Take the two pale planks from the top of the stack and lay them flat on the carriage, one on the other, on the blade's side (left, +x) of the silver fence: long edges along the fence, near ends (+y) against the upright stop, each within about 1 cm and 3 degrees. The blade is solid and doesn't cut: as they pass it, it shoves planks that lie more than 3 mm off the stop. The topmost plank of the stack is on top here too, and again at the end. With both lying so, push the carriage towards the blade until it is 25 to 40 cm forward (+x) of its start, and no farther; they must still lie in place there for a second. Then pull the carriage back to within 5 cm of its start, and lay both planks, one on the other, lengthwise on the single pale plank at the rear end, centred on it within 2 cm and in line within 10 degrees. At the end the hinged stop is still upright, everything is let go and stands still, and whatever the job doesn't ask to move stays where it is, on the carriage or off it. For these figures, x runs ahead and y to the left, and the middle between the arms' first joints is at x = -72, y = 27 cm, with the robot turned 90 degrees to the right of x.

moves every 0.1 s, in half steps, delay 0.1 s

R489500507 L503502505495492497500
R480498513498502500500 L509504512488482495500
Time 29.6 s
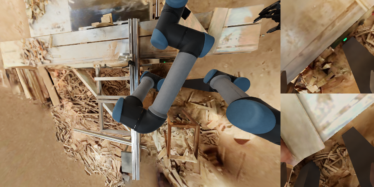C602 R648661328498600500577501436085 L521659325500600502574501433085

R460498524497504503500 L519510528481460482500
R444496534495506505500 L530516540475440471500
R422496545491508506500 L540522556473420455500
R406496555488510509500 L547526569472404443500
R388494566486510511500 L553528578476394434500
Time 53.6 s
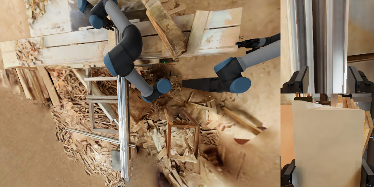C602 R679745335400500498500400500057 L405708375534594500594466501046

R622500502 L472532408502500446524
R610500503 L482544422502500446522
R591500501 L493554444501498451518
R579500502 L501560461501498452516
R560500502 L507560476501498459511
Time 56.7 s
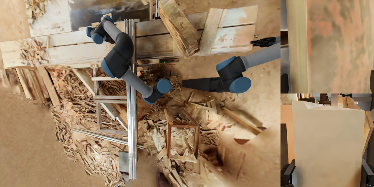C602 R704745335400500498500400500057 L408732359565576501576435502085

L511492504
L509492504
L507492504
L505492505
L505492505
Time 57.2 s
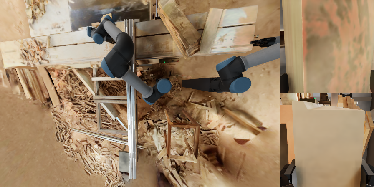C602 R704745335400500498500400500057 L409732359564577501576436502085

L505492503
L503494503
L503496503
L503498503
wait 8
L502492501501502494500
L502484501501502487500
L500474502502502481500
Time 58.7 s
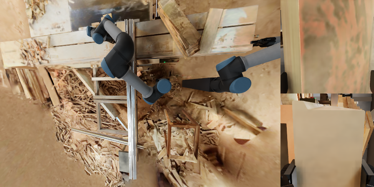C602 R704745335400500498500400500057 L409731359564577501577436502085

L500470502501500477500
L504468501500500482500
L506468501499500488500
L513474501499500506500
L516480500499500523500
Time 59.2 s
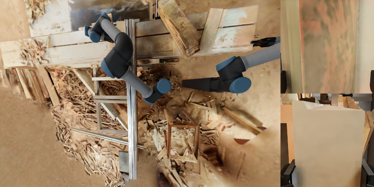C602 R704745335400500498500400500057 L409726359570572501572430501085

L523482501499498537500
L527484502499500548500
L531486501499500556500
L533488502498500560500
L537488501498500562500
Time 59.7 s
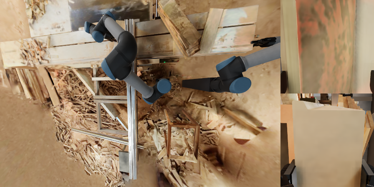C602 R705745335400500498500400500057 L411723359554584501584446501085

L539488501498500562500
L539488501498500560500
L537488501498500560500
L537490500499500558500
L535494500499500556500
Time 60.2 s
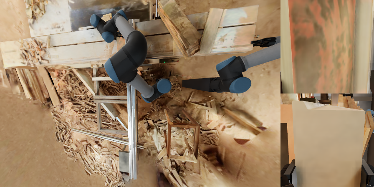C602 R705745335400500498500400500057 L415720359523597501597477501085

L535494500499500549500
L537494500498500544500
L539490499499500531500
L543488500498500519500
L547488499498500511500
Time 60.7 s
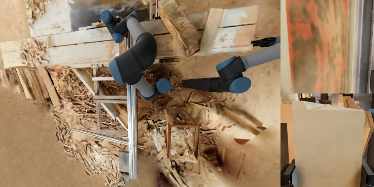C602 R705745335400500498500400500057 L420719359498600500600502502085

L551490500
L555494499500500500500
L557496499499500496500
L541484501499500494500
L525474500500500492500
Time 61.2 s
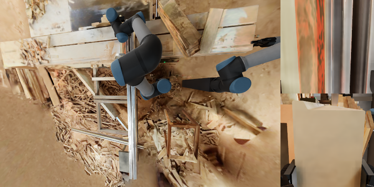C602 R705745335400500498500400500057 L427717359495600500600505502085

L494464499500500492500
L467460498500500492500
L446476498501500494486
L432492498499500496486
L442518497499500496479
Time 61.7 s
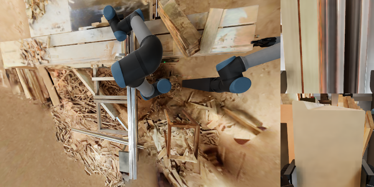C602 R705745335400500498500400500057 L427712360499600500600501501085

L456536496498500499479
L472536496498500499491
L483528498498500499493
L489520498
L491512498
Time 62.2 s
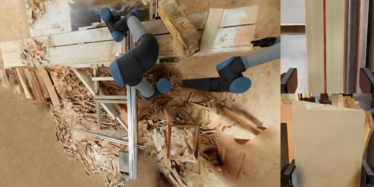C602 R705745335400500498500400500057 L421715359500600500600500501064

L493510497
L493508497
L493506497
L496504499
hold
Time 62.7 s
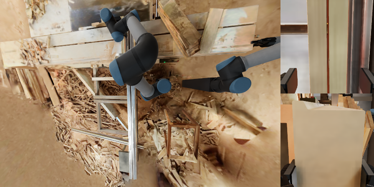C602 R705745335400500498500400500057 L421716359500600499600500501064

hold
hold
hold
hold
R498500500500502502514 L502498501502500500488
R498500500500502502511 L504498501502500500488
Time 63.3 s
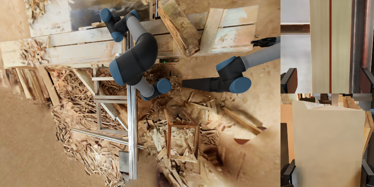C602 R705745335400500498500400500057 L420716359500600499600500501064

R498500500500502502528 L504498501500500500466
R498500500500500500528 L504500499500500502466
R498500500500500500527 L504498499500500502476
R498500500500500500516 L504498499500500502478
R498502500500500500507 L502498500500500500491
